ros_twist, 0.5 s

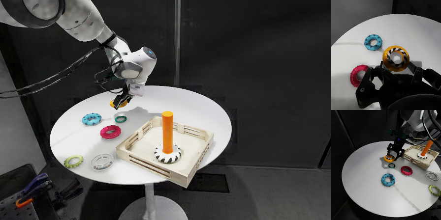R 632 312 80, -15 54 -83, 96 27 0, 85. Camera 184 -484 528, 61 64 -48, 72 -69 -1

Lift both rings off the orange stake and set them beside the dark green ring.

twist: {linear: {x: 0.007, y: 0.092, z: -0.072}, angular: {x: 0.01, y: -0.01, z: -0.07}}
gripper: {position: 0.045}
